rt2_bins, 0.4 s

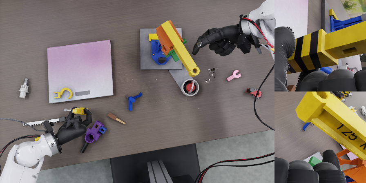R 503 -174 289, -13 99 1, 0 -1 100, 59, tips -8 -105 202, 0 -184 199, -3 -123 118, 10 -123 107, 23 -120 99. L 398 259 93, 84 -23 -50, -20 -97 11, 23, tips -20 124 196, -20 156 194, -27 122 116, -12 121 111, 6 120 104. Camera 347 50 1167, 8 -1 -100, -16 -99 0

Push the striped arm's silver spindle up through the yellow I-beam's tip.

0 127 147 112 130 128 126 118 132 124 127 131 132 127 128 128 128 128 128 128 128 128 128 128 128 128 128 128 128 255 128 128 128 128 128 128 128 128 128 128 128 128 128 128 128
